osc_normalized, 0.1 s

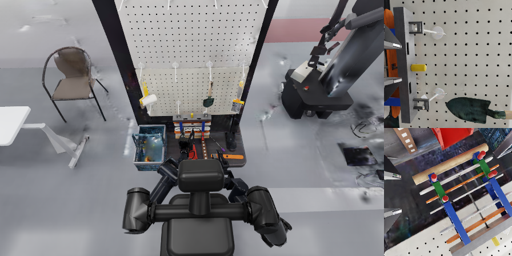R 445 -131 176, 96 28 -4, 16 -44 88, 39. L 499 48 371, 99 -11 0, -11 -99 0, 38. Camera -156 18 1342, 57 1 -82, 0 -100 -1

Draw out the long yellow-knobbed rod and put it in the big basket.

[0.036, 0.011, 0.012, -0.082, -0.028, 0.020, 0.42, 0.094, -0.023, 0.013, 0.004, -0.002, -0.003, 0.31]
